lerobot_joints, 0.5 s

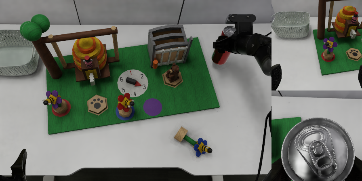R joints -3 116 -83 15 26 -21, 523 -308 134, 61 10 -79, 11 -99 -4, 57. L joints 0 0 -30 0 62 -1, 110 307 268, 86 0 -51, 0 -100 1, 100. Camera -1 -8 889, 41 1 -91, 2 -100 0
{"right_j1.pos": -3.1, "right_j2.pos": 115.6, "right_j3.pos": -83.4, "right_j4.pos": 14.9, "right_j5.pos": 26.2, "right_j6.pos": -20.8, "right_grip.pos": 57, "left_j1.pos": -0.2, "left_j2.pos": 0.3, "left_j3.pos": -29.9, "left_j4.pos": 0.3, "left_j5.pos": 62.4, "left_j6.pos": -0.6, "left_grip.pos": 100}

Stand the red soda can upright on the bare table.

{"right_j1.pos": -7.3, "right_j2.pos": 124.2, "right_j3.pos": -90.5, "right_j4.pos": 14.2, "right_j5.pos": 17.7, "right_j6.pos": -19.7, "right_grip.pos": 16, "left_j1.pos": -0.2, "left_j2.pos": 0.3, "left_j3.pos": -29.9, "left_j4.pos": 0.3, "left_j5.pos": 62.4, "left_j6.pos": -0.6, "left_grip.pos": 100}
